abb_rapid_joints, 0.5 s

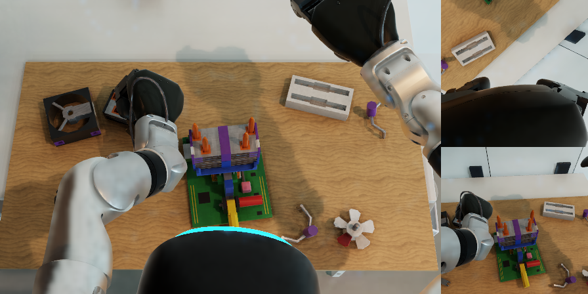R joints -76 -59 75 12 -14 1 -11, 424 -87 252, 39 25 -89, 46 78 42, 56, tips -32 49 137, -33 114 128, -56 40 57. L joints -68 17 -123 43 -20 52 20, 390 169 28, 12 49 -86, 98 -22 1, 43, tips 5 57 133, 6 109 136, 43 42 57. Camera 0 0 859, 38 4 -92, 9 -100 -1
T_ROB_R: MoveAbsJ [-76.2,-58.9,74.8,11.8,-14.5,1.4,-11.2], vmax, fine, tool0;
T_ROB_R: g_MoveTo 55.6;
T_ROB_R: Set_thumb [-31.8,49.4,136.9];
T_ROB_R: Set_index [-33.4,114.0,128.4];
T_ROB_R: Set_middle [-56.3,40.4,56.9];
T_ROB_L: MoveAbsJ [-68.2,16.8,-123.1,42.6,-20.2,52.3,19.6], vmax, fine, tool0;
T_ROB_L: g_MoveTo 43.2;
T_ROB_L: Set_thumb [4.5,57.5,132.9];
T_ROB_L: Set_index [6.4,109.4,136.1];
T_ROB_L: Set_middle [43.5,42.1,57.1];

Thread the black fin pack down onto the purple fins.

T_ROB_R: g_MoveTo 61.4;
T_ROB_R: Set_index [-33.3,113.7,128.4];
T_ROB_L: MoveAbsJ [-83.6,44.3,-115.7,3.5,-24.9,50.1,27.4], vmax, fine, tool0;
T_ROB_L: g_MoveTo 0.0;
